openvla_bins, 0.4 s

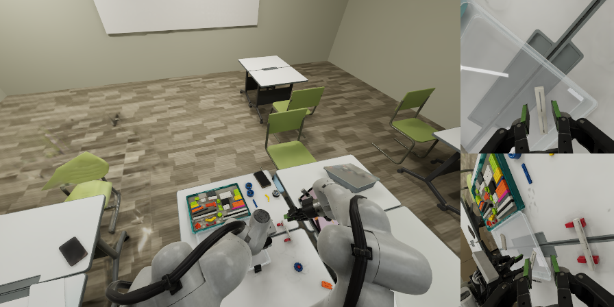R 314 352 1046, -71 46 53, 70 53 48, 34. L 126 495 1030, -1 70 71, 90 32 -30, 39. Camera 1137, 1 -70 -71

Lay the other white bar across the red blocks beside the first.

128 128 128 128 128 127 99 130 129 128 128 131 131 112
